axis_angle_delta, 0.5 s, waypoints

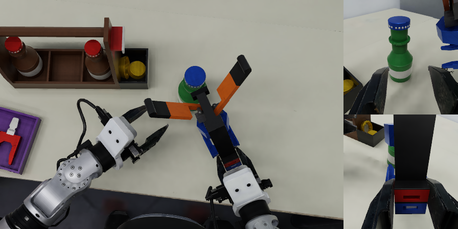R 234 -83 116, 85 40 -36, 48 -86 17, 30. L 288 55 118, 71 -68 -20, -69 -72 0, 43. Camera 80 3 967, 25 3 -97, 11 -99 0

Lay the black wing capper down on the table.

right position: 0.0 -4.5 0.1; rotation: -0.60 0.68 0.42 31.5; gripper: 0.0
left position: 0.0 0.0 0.0; rotation: 0.83 0.42 -0.38 0.1; gripper: 4.3
